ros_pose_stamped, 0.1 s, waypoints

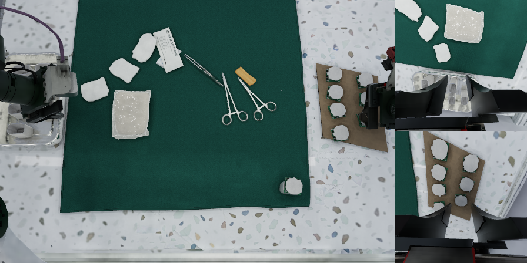R 397 -401 53, 49 8 -87, 16 -99 -1, 54. L 408 334 104, 11 -53 -84, -99 -16 -3, 46. Camera 160 8 843, 24 2 -97, 0 -100 -2
right_pose: {position: {x: 0.3972, y: -0.4012, z: 0.0531}, orientation: {x: -0.964, y: -0.076, z: -0.254, w: 0.023}}
right_gripper: {position: 0.0538}
left_pose: {position: {x: 0.4083, y: 0.3343, z: 0.1037}, orientation: {x: 0.730, y: -0.623, z: 0.222, w: 0.171}}
left_gripper: {position: 0.0457}

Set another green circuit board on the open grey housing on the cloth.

right_pose: {position: {x: 0.3964, y: -0.4014, z: 0.0521}, orientation: {x: -0.963, y: -0.079, z: -0.255, w: 0.023}}
right_gripper: {position: 0.0529}
left_pose: {position: {x: 0.4108, y: 0.3976, z: 0.0875}, orientation: {x: 0.729, y: -0.632, z: 0.193, w: 0.178}}
left_gripper: {position: 0.0452}
